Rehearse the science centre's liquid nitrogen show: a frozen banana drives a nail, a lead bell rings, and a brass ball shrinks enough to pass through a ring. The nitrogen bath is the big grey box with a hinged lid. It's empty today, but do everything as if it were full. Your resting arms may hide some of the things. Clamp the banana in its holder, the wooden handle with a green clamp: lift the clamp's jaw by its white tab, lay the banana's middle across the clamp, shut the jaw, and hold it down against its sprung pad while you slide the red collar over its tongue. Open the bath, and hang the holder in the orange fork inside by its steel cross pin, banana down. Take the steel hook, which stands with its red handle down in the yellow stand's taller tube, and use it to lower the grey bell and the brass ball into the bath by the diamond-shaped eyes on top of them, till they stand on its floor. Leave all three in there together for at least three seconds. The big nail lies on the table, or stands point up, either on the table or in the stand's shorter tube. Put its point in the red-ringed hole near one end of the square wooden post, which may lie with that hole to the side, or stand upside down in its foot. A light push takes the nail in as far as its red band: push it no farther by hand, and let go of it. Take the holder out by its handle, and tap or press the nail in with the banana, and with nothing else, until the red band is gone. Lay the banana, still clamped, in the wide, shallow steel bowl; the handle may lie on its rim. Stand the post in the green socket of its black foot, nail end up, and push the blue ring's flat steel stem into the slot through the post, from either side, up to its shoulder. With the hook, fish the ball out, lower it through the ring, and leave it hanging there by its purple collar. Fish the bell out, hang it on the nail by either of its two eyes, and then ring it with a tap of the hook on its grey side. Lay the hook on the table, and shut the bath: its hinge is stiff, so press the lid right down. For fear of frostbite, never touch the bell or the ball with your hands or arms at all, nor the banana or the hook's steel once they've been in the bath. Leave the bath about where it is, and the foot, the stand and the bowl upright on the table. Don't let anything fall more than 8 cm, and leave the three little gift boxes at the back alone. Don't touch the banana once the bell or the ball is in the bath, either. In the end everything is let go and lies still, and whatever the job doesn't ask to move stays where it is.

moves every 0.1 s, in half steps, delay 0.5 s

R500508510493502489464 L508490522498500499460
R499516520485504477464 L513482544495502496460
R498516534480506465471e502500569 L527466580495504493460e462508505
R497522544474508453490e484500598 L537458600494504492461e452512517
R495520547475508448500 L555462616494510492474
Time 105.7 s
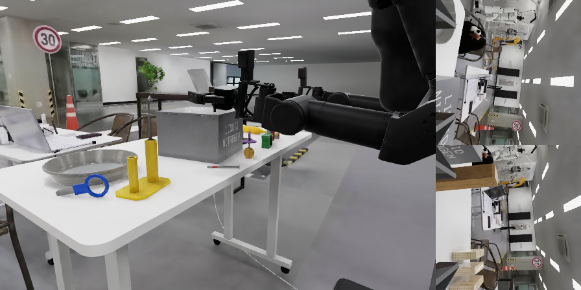C513 R548515539409501541541504591103e667514466 L481504442410489543544490589103e596515367

R491514552474510450500 L565472613494508492485
R491512555471510450500e378484607 L581498600492506491500e480504533
R490514556470510452500e364466608 L591514591492508491500e483502520
R492516560473510451500 L597532583490508490500
R487518554470510452500 L599536582490506490500
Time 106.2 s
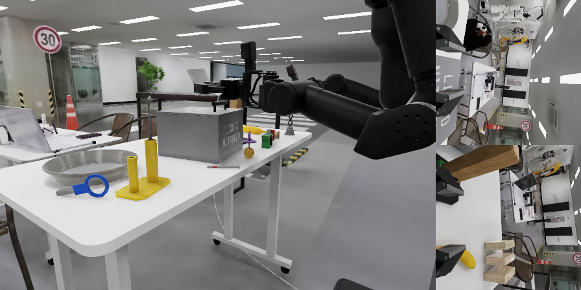C513 R549526548422547542550507586071e658512481 L489499463411499545545494589043e592516371

R503534565466512438500e431368669 L601540578490508490500e481502523
R510536573459514430500e402336660 L601542573490508490500e472502524
R516526575464514434500e394334628 L601550560491508492500
R519514571469516443500e395336595 L603560551494508492500
R518500551482512465500e436386556 L604570537494504492500e493500512
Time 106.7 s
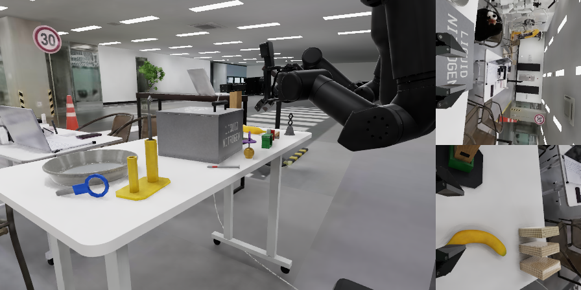C513 R547532556446578532558507581071e635504504 L509504482412510547547496588041e590517378

R510490529496506486500e477442528 L604574531491504492500e484500513
R502496510 L599574528492506494500
L596574525494506495500
L578560518494504495500e477500522
L557542516497504497500
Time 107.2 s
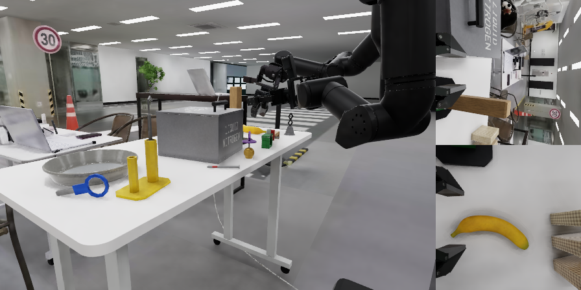C513 R547538566483598513565501576071e621481525 L534519495416521549550498587041e588517383

Re510488510 L528518510
Re510488510 L510508503
R508502506
hold
R498500496
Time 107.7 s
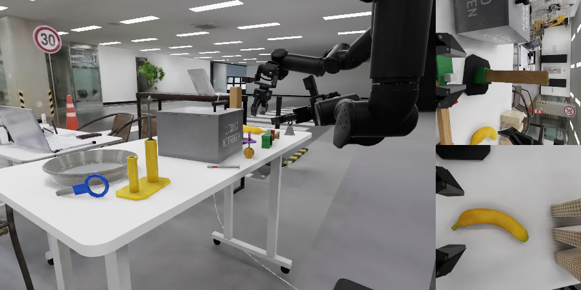C513 R548538567484598513565500576071e619475528 L555535500418528550552500585041e585517387

R498500496
hold
hold
hold
hold
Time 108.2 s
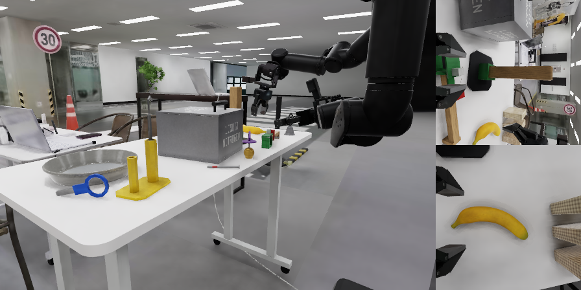C513 R548538567484598513565500576071e620474529 L556536500419528551553500585041e584517388

hold
L484498507
L469498516500496500500
L473498511e472496521
L492496506
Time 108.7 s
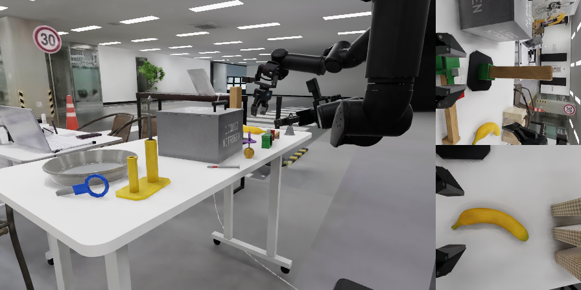C513 R548538567484598513565501576071e620474529 L556536500419528551553500585041e582516389

L502500501
hold
hold
hold
R490526502500496500500 L495522506499502502500
R481552505498492499500 L491544511497504503500
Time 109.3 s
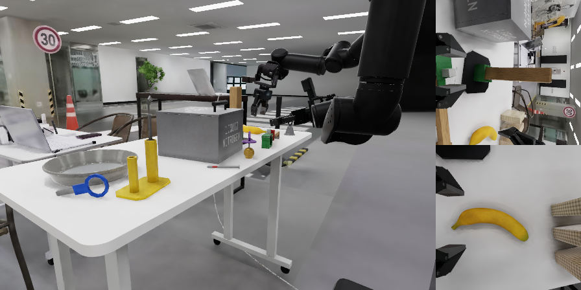C513 R548538567484598513565500576071e620474529 L552535502418528550552500586041e579516391

R482574503500492497500 L483542514
R485582503501492498500 L476528519
R497574497 L483508514
R503558497 L495500506
R503532497
R503512497
hold
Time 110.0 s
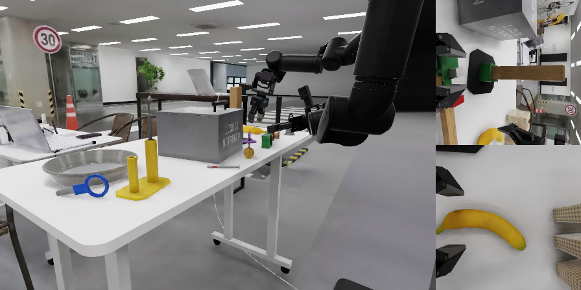C513 R544553569482598512561501579071e615472528 L549543505418527551553501585041e577516393

hold
R498502499498500499460 L502498501500500500469
R500502497498500499460 L500500500500500500469
R498500499500500500463 L500500500500500500479
R500500500500500500482 L500500500500500500494
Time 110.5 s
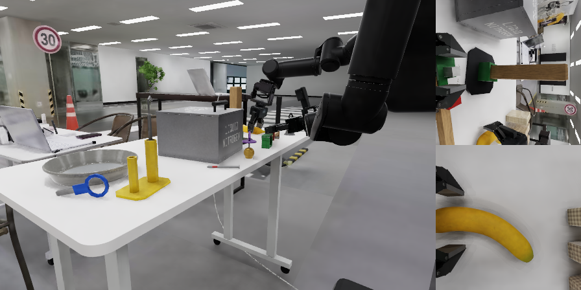C513 R544558569483598512560500580071e613473526 L548543505418527551553501585041e575515395

R503502500500500500487 L500500500500500500494
R503502500500500500487 L500500500500500500494
R503500500500500500487
hold
hold
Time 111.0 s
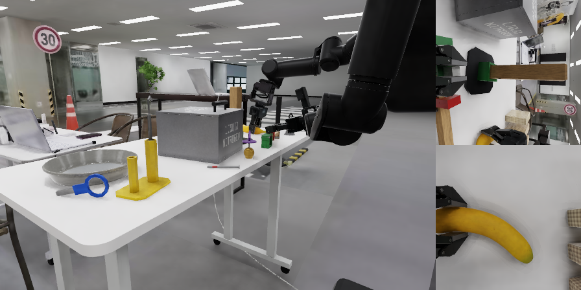C513 R544558568483598512560500580036e612472526 L548543505418527551553501585016e575515395

hold
hold
R500474500 L500494497514500493490
R500448500 L497488495526500488490
R501418477499494502490 L493484484543500479495
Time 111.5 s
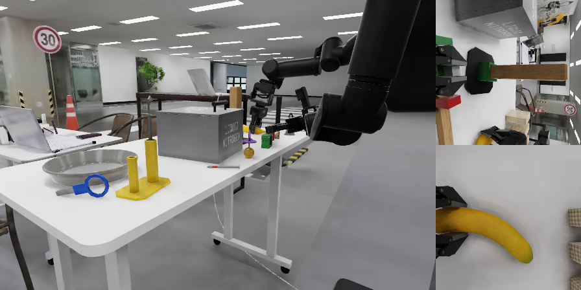C513 R544559568483598512560500580036e614473527 L548543505418527551553501585016e575515394

R504400451500488503490 L491478480557500472500
R510414422500482503490 L487484471561498470500e506504471
R515434401500478503490 L487486469564498470504e508504481
R520462379497472503490e558538499 L487490469565500471500
R526480371499470502490e568524509 L488494467564500470500
R535500376504470495490 L488500464564498470500
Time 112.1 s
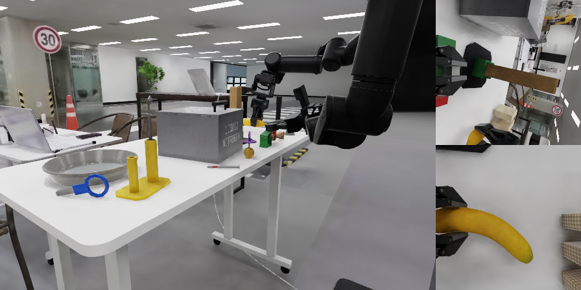C513 R546541561484598512555499583036e620475528 L547538503423520560550461578014e577516390

R529506371503468497490 L488502464564498470500
R526514371501468498490 L491508467562498469500
R525522373500470500490e529506503 L491510467564498467500e517500483
R525532385500474500490e523502503 L491516467564498467500e519500477
R522536404503476500490 L488518467562500469500
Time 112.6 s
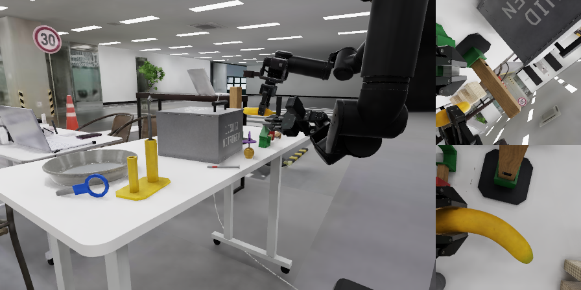C513 R551533531480598507534501594036e631483528 L543535496426501567532413537014e582517386

R517534420500482500490 L487518471550498474500
R512530435497486500490e501502498 L486516476537496481500
R507516467498494499490e501490508 L490510487516498490500
R502502494 L495506493e490502497
L497504495e488502498
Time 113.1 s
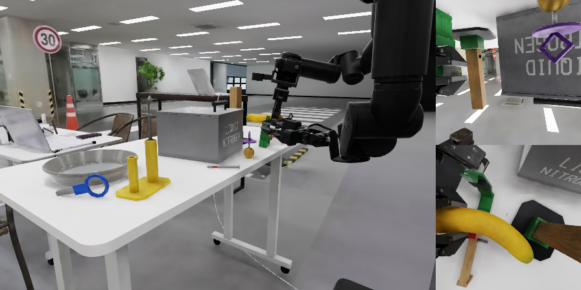C513 R556539504479598503512499599036e636486527 L541537489425483564506402482014e587517383

L498504496
L498504496
L498504496
L498504499
L498504499
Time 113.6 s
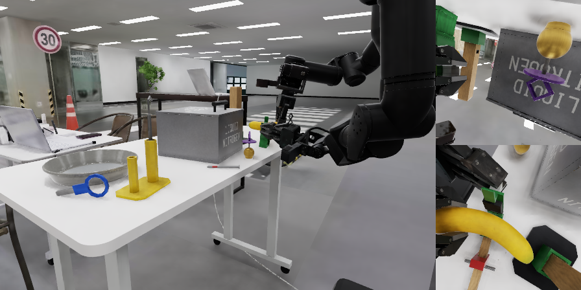C513 R558542497480598502508500600036e636487526 L540538487423481561500404470014e589517381

L498504499
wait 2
R498510506500494500490
R495520509500490500490
R494536511500490500490
R494546508499492502490e496492505
R500548503e501490508
R504540508
R503532500
R504528498
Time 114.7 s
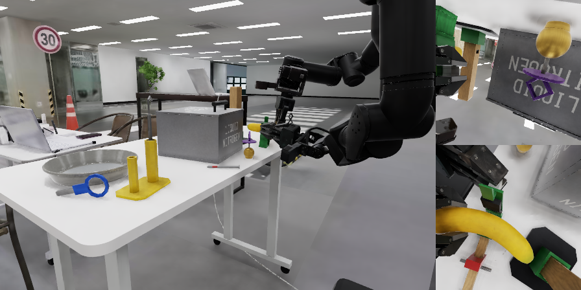C513 R556548499479598500502500600036e635487526 L540538487423481561500404471014e588517380

R504518501e499494504
R503508503e499490507
R502500504
hold
hold
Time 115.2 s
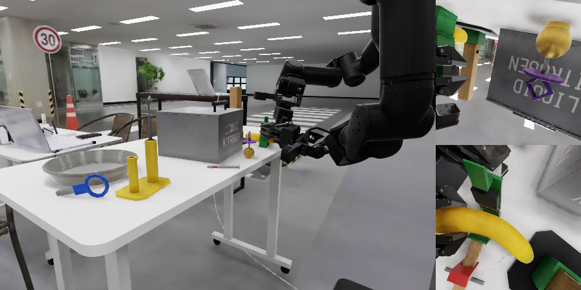C513 R556556499479598500500501600036e635487526 L540538487423481561500404471014e588517380

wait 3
R502502501501500498514
R502502501501500498514
R500500500500500500511
hold
hold
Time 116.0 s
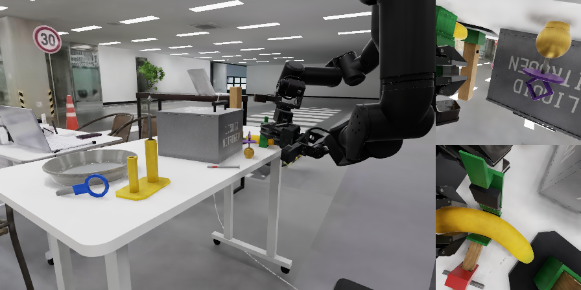C513 R556556499479598500501500600036e635487526 L540538487423481561500404471014e588517380

hold
hold
R500486500
R500472500
R497456503
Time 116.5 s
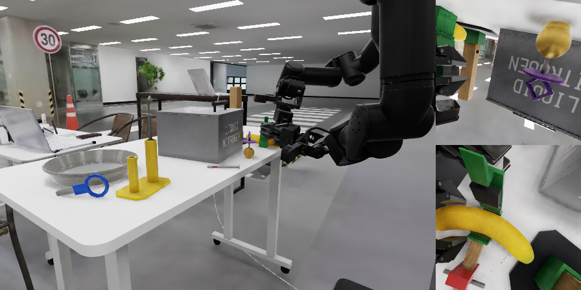C513 R556556499479598500501500600048e635486527 L540538487423481561500404471014e588517380

R497448503
R496450505
R498458506e495466522
R499476504e497474516
R499492504
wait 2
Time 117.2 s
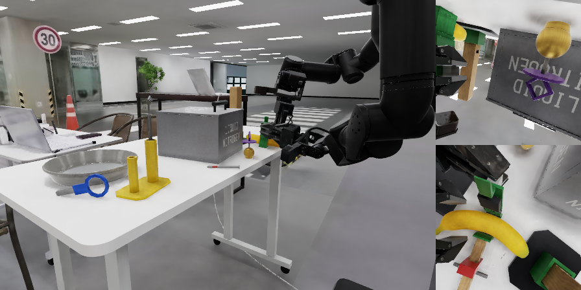C513 R556545499479598499501501600048e635483529 L540538487423481561500404471014e588517380

hold
R500494510499488502460 L502498504486500507500
R500488518499476504460 L504494508473500511500
R499476536496462507464 L509490518455500520500
R501468540494448511483e520452529 L514488524441500527500
R502468548493444512500e536412551 L516492531436502530500e433496546
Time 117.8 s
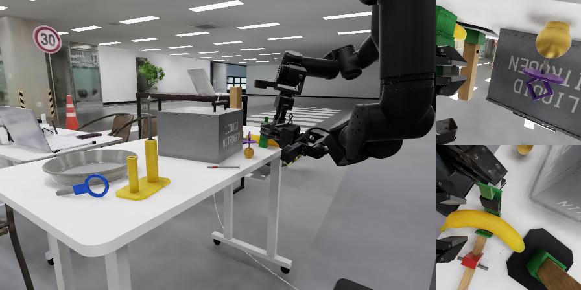C513 R556543499479598499498501600042e635479531 L540538487423481561501404472014e587517382

R506472552494432513500e549386556 L518494535435504532500e436492543
R511482559494420513500e559388548 L521500538431504534500
R517490564494410513500e563402539 L519504537423502537500e448492519
R529500565494400511500e561424527 L519510537416502542500e446492512
R540508567496398507500e551448516 L518516535412500544500e444490511
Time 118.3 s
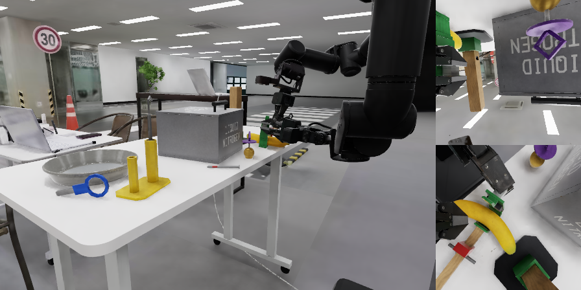C513 R556540505475596489471504596000e637474534 L541535491424494565518402512014e581517386

R547530565499408504500e531478507 L511522530416498542500
R541550560499430502500e507502501 L508524525428500534500
R525560536498466499500 L512524523433504530500
R509558515501494498500 L515524523435504529500
R503534500 L512520517451502522500e512498520
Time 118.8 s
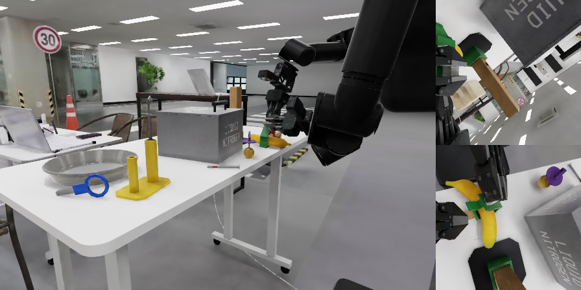C513 R554538516474591467421500561000e644461540 L546536501424514563545441567014e568514393

R503512500 L510516510465502518500e525504510
L506510502482500506500
L506504502
L504502501
L504502501
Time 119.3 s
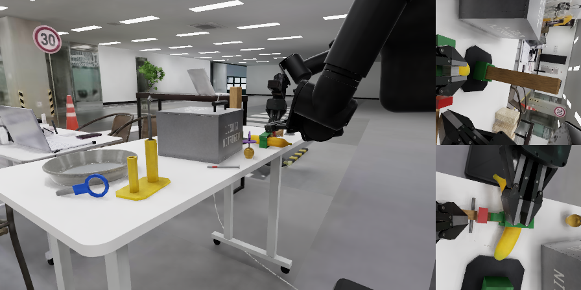C513 R558549522482591462409500542000e646461540 L548542505419526552553496585014e562512398

L506502502
L506502502
L504502501
L504502501
L504502501
R498500493 L504502501
R495500488500504500500 L504502501
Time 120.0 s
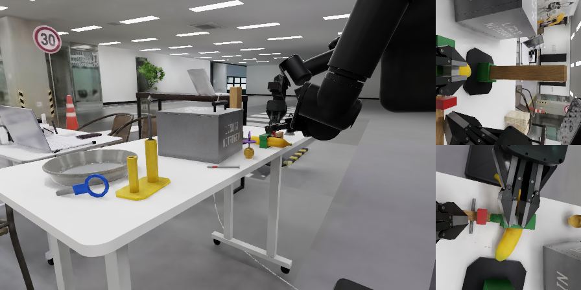C513 R558549522482591462409500542000e645461540 L548542505418527550553501585014e564512399

R496500483 L504502501
R496500483497504500500 L504502501
R496500483 L503502500
R496500483500504500500
R494500482
R496500483498502499500
R496500483498504499500
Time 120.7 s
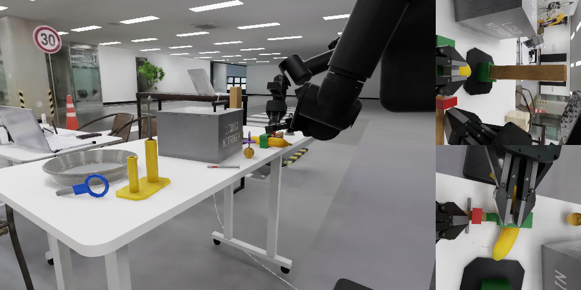C513 R557549520481590462411500545000e645461540 L548542505418527550553501585014e564512399

R496500483
R495498481499502502500
R495498481499504502500
R497500482
R497500482498504499500
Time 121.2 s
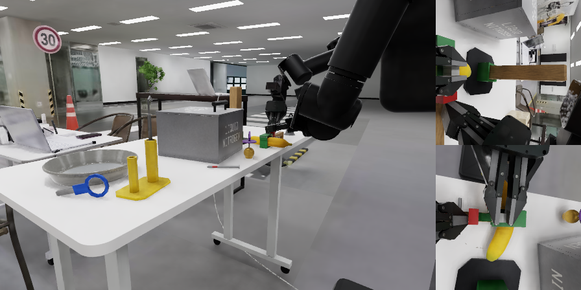C513 R556549517480591463412500548000e644462540 L548542505418527550553501585014e564512399

R495500481
R496498483499502502500
R496498486
R497496487
R500500500500500500500
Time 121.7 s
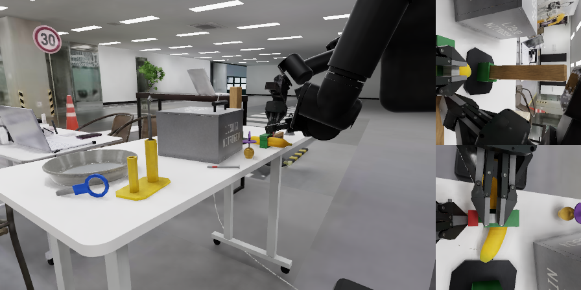C513 R555549514478590463414500551000e644462540 L548542505418527550553501585014e564512399

L503502503
L503502503
hold
R508492512500500500540 L501500498500502500514
R517484527500500500540 L501498498500502500505
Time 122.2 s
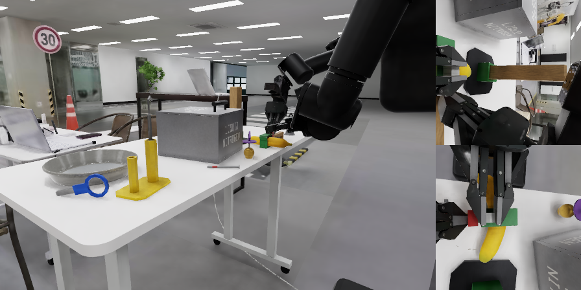C513 R554550513478591464415500552000e644462540 L548542505418527550553501585014e564512399

R532484555496500502534 L504476495
R542488571495500503514 L509456495e511508483
R550498588495504503500 L499434486496508505500e491506464
R549502582492502504500 L483428473488514505500
R543504567493502502500 L454412462478524511500
R532504552496502502500 L438400456473532514500e410474439
R516502524 L424398450469536519500e409466438
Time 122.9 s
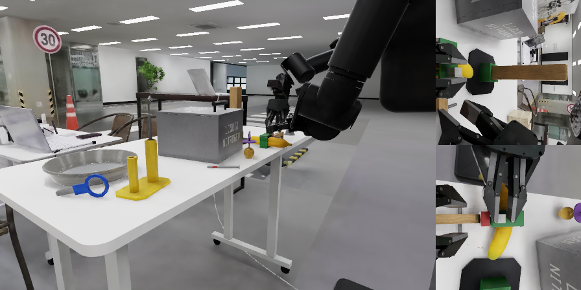C513 R560547522476589461414500551041e649461540 L550540504419528551554503584020e561512396

R508502512 L424410448468538517500
L420422447468538520500
L418430448469538521500
L420436449468538520500e411416457
L418436448467538522500e415400458
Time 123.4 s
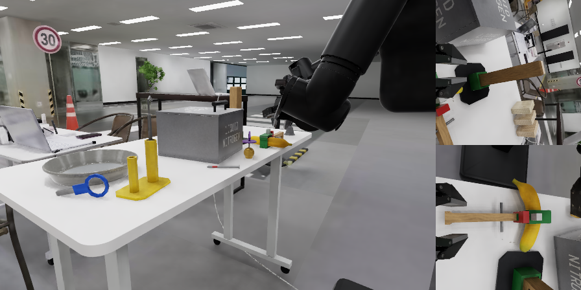C513 R568547536474586457414500552042e656459540 L540522492433539563574531560019e544506382

L418444448467536522500
L417456447465538523500
L421474448467538522500
L427486447467536522500
L445494457473528517500
